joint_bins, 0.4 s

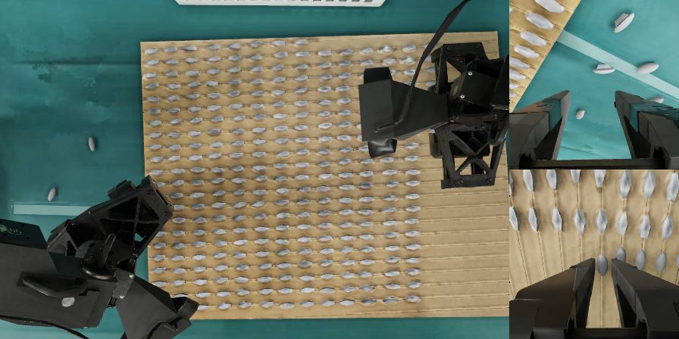R joints -17 1 41 3 48 -23, 80 -192 33, -3 1 -100, 100 6 -3, 6. L joints -15 6 35 15 66 31, -22 204 46, 30 20 -93, -57 82 -1, 29. Camera -5 10 686, 5 3 -100, 1 -100 -3

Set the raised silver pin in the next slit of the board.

129 128 128 127 128 129 12 130 132 134 126 120 123 125
